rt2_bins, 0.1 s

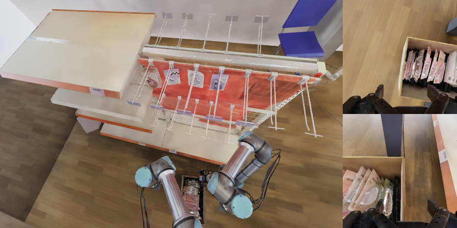R 95 -62 159, -6 55 -83, 99 14 2, 88. L -297 -126 267, 2 10 -100, 95 32 5, 87. Camera 71 1 1763, 36 21 -91, 25 -96 -12

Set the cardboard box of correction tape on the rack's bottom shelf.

0 128 128 128 128 128 128 0 128 135 115 127 129 123 0
